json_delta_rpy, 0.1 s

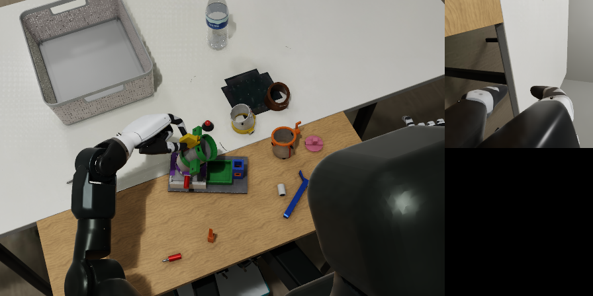R 392 -464 106, 87 -8 -49, 48 -14 87, 26, tips -21 52 217, -14 94 211, -21 60 145, -42 70 137, -64 81 133. L 509 59 179, -37 -81 -45, 90 -43 2, 9, tips 25 102 182, 18 135 180, 26 99 132, 45 106 120, 66 117 112. Camera -4 184 1107, 44 -18 -88, -38 -93 0

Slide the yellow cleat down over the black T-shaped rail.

{"right": {"grip": 0.34}, "left": {"position": {"x": 0.1, "y": 0.5, "z": -0.3}, "grip": 0.00}}
